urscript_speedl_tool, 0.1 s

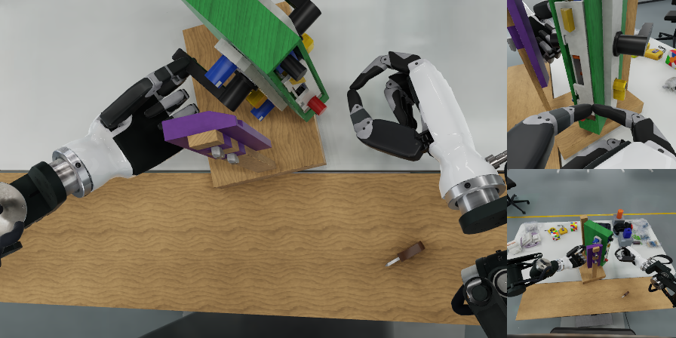R -40 668 140, -92 25 28, 31 8 95, 0, tips -4 126 200, -3 147 204, -13 120 143, -34 125 144, -52 130 146. L -205 633 170, 73 -23 65, 6 96 28, 17, tips 11 117 205, 12 155 209, 20 119 144, 41 125 145, 59 131 146. Camera 859, -21 97 8, 98 21 0

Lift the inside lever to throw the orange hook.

speedl(in_tool([0.150, 0.026, 0.021, 0.46, 0.04, -0.18]), a=5) # right
rq_move(255) # right
set_thumb([0.000, 0.000, 0.000]) # right
set_index([0.000, 0.000, 0.000]) # right
set_middle([0.000, 0.000, 0.000]) # right
set_ring([0.000, 0.000, 0.000]) # right
set_little([0.000, 0.000, 0.000]) # right
speedl(in_tool([-0.026, 0.000, -0.016, 0.03, 0.00, -0.04]), a=5) # left
rq_move(255) # left
set_thumb([0.000, 0.000, 0.000]) # left
set_index([0.000, 0.000, 0.000]) # left
set_middle([0.000, 0.000, 0.000]) # left
set_ring([0.000, 0.000, 0.000]) # left
set_little([0.000, 0.000, 0.000]) # left
